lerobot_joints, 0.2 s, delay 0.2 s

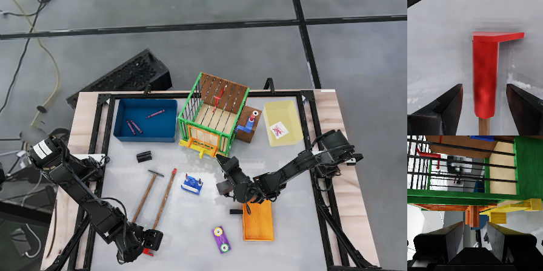R joints 22 106 42 42 71 -73, 21 -52 126, 77 62 -16, -7 -17 -98, 36. L joints -50 95 53 -26 -8 57, -251 210 37, -18 -35 -92, 23 89 -38, 39. Camera -277 -1 1026, 40 1 -92, -1 -100 -1
{"right_j1.pos": 21.9, "right_j2.pos": 105.7, "right_j3.pos": 42.3, "right_j4.pos": 42.0, "right_j5.pos": 70.9, "right_j6.pos": -73.1, "right_grip.pos": 45, "left_j1.pos": -49.5, "left_j2.pos": 95.3, "left_j3.pos": 52.8, "left_j4.pos": -26.1, "left_j5.pos": -8.4, "left_j6.pos": 57.1, "left_grip.pos": 49}

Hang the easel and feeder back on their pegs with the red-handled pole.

{"right_j1.pos": 21.9, "right_j2.pos": 105.7, "right_j3.pos": 42.3, "right_j4.pos": 42.0, "right_j5.pos": 70.9, "right_j6.pos": -73.1, "right_grip.pos": 44, "left_j1.pos": -49.4, "left_j2.pos": 97.0, "left_j3.pos": 52.6, "left_j4.pos": -24.4, "left_j5.pos": -8.5, "left_j6.pos": 57.3, "left_grip.pos": 0}
